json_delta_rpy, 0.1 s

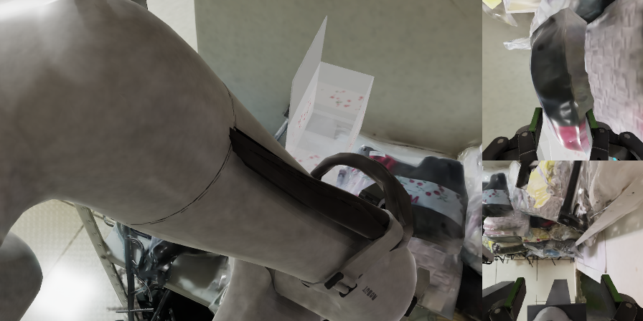R 243 -333 649, 48 0 -88, 0 -100 0, 91. L 431 -67 418, 89 -27 -37, -36 6 -93, 54. Camera -47 -52 1099, 56 24 -79, 39 -92 0

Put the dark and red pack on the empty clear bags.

{"left": {"position": {"x": 13.7, "y": -0.3, "z": -1.6}, "rotation": {"roll": 0.1, "pitch": 1.4, "yaw": 0.0}, "grip": 0.16}}
